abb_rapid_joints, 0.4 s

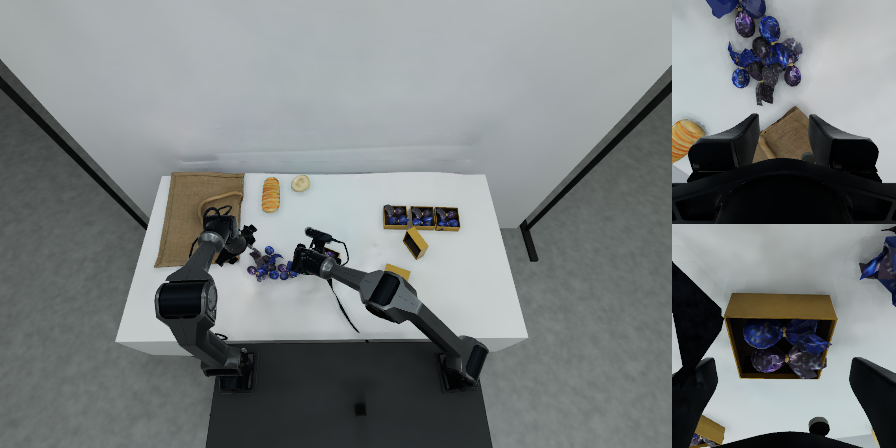R joints 54 145 -117 -27 66 93, 341 80 69, 40 -16 -90, 39 92 1, 99. L joints 1 98 -61 4 51 -51, 327 318 158, 13 3 -99, -77 64 -8, 47. Camera -116 29 1141, 48 0 -88, 0 -100 0
T_ROB_R: MoveAbsJ [53.9,145.0,-116.9,-27.3,65.7,92.7], vmax, fine, tool0;
T_ROB_R: g_MoveTo 98.8;
T_ROB_L: MoveAbsJ [0.7,98.1,-61.3,3.6,50.7,-51.3], vmax, fine, tool0;
T_ROB_L: g_MoveTo 47.2;

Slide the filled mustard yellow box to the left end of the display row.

T_ROB_R: MoveAbsJ [53.5,150.0,-117.6,-28.2,62.6,96.4], vmax, fine, tool0;
T_ROB_R: g_MoveTo 99.5;
T_ROB_L: g_MoveTo 48.0;
